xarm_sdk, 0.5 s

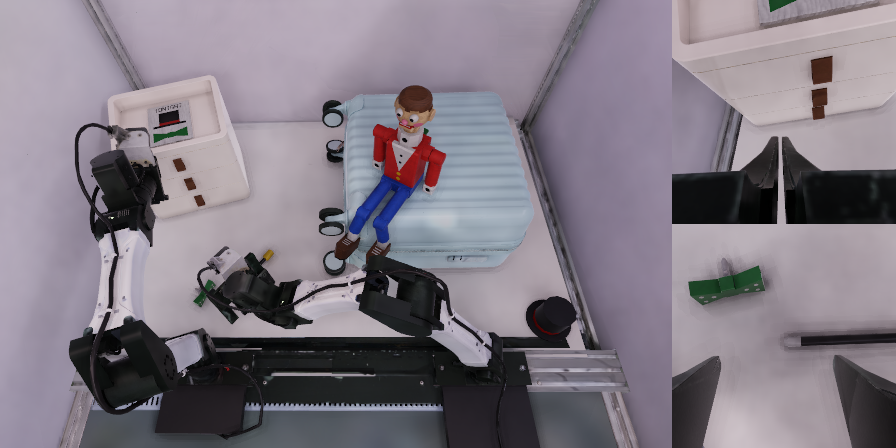R 174 255 58, 53 69 -50, 78 -62 -3, 85. L 354 419 260, 88 23 -41, 19 -97 -14, 0. Camera -198 -24 971, 52 4 -85, 1 -100 -4
right.set_servo_cartesian([174.3, 254.6, 58.0, -176.8, -60.2, 48.9])
right.set_gripper_position(843)
left.set_servo_cartesian([353.7, 418.6, 259.9, -161.8, -64.3, -5.4])
left.set_gripper_position(0)

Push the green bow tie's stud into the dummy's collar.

right.set_servo_cartesian([169.4, 320.2, 61.2, -180.1, -70.3, 65.4])
right.set_gripper_position(848)
